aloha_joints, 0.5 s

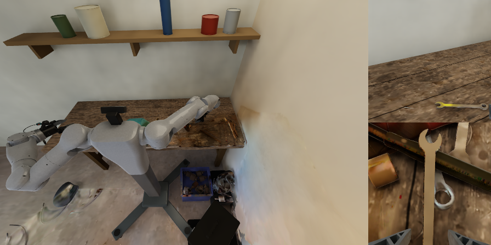R joints -174 42 105 -38 81 -47 77, 403 -430 28, -5 53 -85, 100 9 0, 24. L joints 156 -46 -160 -91 -59 4 -72, 248 505 215, 84 -47 -26, -48 -88 3, 83. Camera -399 -332 942, 65 0 -76, -1 -100 -2
[2.718, -0.810, -2.796, -1.582, -1.034, 0.067, -1.260, 1.00, -3.035, 0.726, 1.838, -0.671, 1.417, -0.824, 1.337, 0.29]

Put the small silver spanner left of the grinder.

[2.718, -0.810, -2.796, -1.582, -1.034, 0.067, -1.260, 1.00, -3.048, 0.736, 1.834, -0.683, 1.406, -0.824, 1.304, 0.29]
